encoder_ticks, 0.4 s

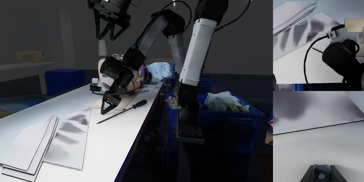R joints 48 113 65 -13 17 25, 337 134 15, 53 14 -84, 30 -95 3, 19. L joints 13 78 99 -84 6 12, 276 204 305, 46 0 -89, -1 -100 -1, 98. Camera 45 723 265, 24 -94 -25, -97 -25 0
2591,3333,2784,1903,2244,2330,19,2192,2932,3173,1088,2114,2183,98

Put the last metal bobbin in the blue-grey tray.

2685,3095,2642,1747,2355,2551,0,2192,2932,3173,1088,2114,2183,98
